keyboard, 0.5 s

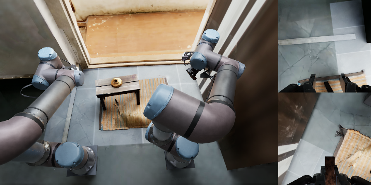R 329 860 604, 0 100 0, -87 0 -49, 18. L -438 913 547, 0 100 0, 8 0 100, 52. Camera 1055, 0 87 49, 100 0 0

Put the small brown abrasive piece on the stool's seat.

R> a148 f12 w7 q26 x18
